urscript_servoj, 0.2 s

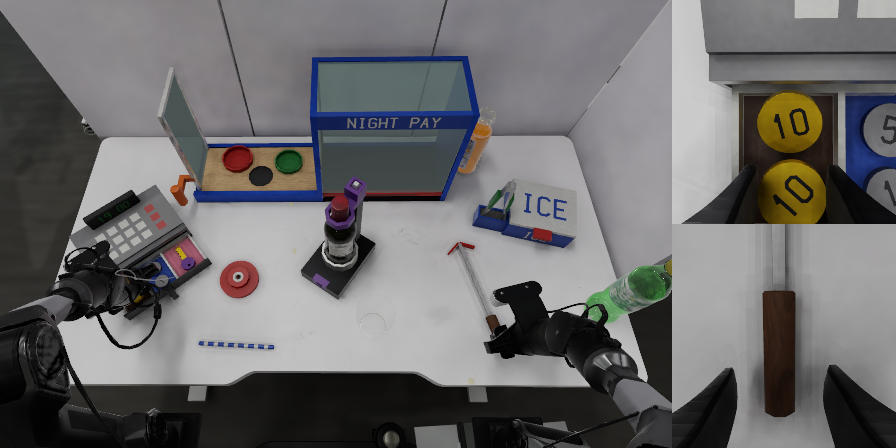R joints -9 75 -20 8 29 -32, 187 -320 49, 23 7 -97, 26 -97 -1, 46. L joints 16 93 -33 26 17 -47, 266 421 38, 26 22 -94, 65 -76 0, 35. Camera -4 -9 855, 47 2 -88, 2 -100 -1
servoj([-0.1631, 1.3052, -0.3454, 0.1315, 0.5034, -0.5593]) # right
rq_move(137) # right
servoj([0.2848, 1.6217, -0.5840, 0.4468, 0.2981, -0.8241]) # left
rq_move(165) # left

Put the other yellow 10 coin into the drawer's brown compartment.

servoj([0.2847, 1.6600, -0.5634, 0.5319, 0.2460, -0.9147]) # left
rq_move(179) # left
